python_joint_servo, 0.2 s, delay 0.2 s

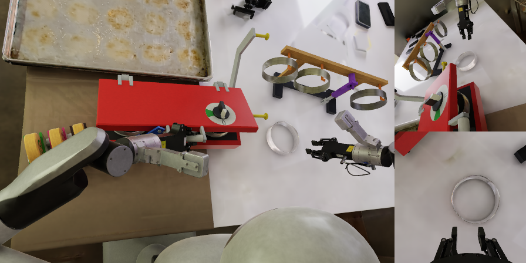R joints 62 113 -57 -106 48 40 65, 321 -450 136, 36 30 -88, 66 -75 1, 34. L joints -60 59 46 -130 -38 36 -43, 339 -1 216, 26 -83 -50, -87 3 -49, 19. Camera 153 203 864, 29 -31 -91, -11 -95 29
right.servo_j([1.077, 1.969, -0.999, -1.843, 0.835, 0.700, 1.142])
right.gripper.move(0.034)
left.servo_j([-1.050, 1.031, 0.803, -2.269, -0.666, 0.628, -0.757])
left.gripper.move(0.019)

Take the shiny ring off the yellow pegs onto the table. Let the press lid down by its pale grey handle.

left.servo_j([-0.987, 1.054, 0.820, -2.289, -0.669, 0.606, -0.720])
left.gripper.move(0.000)
